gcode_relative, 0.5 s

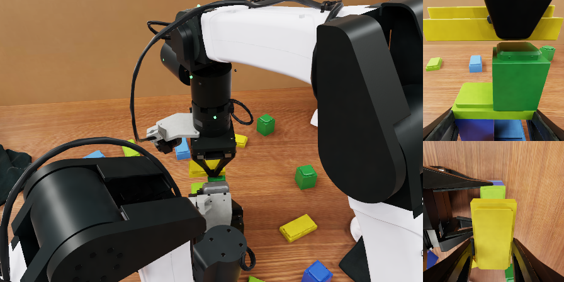R 349 -49 128, 2 1 -100, 100 1 2, 30. L 337 -40 50, 100 2 -8, 2 -100 0, 61. Camera -56 -36 543, 75 -3 -66, -6 -100 -3

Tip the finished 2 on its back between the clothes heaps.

T1 G91 G1 X-1.1 Y1.4 Z-0.3 A0.0 B0.0 C0.0 S19.2
T2 G91 G1 X0.0 Y0.0 Z0.0 A0.0 B0.0 C0.0 S50.8
